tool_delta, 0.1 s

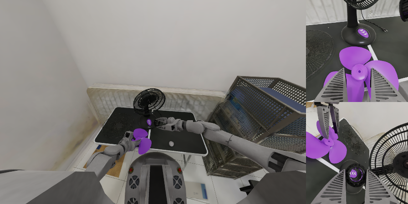R 43 621 484, -72 50 48, -11 -76 64, 55. L -147 727 392, 20 73 65, 96 1 -29, 69. Base. Camera 811, 0 62 78, 100 0 0

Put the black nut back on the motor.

R505523498489502487494 L506499503500496500501 B500500500
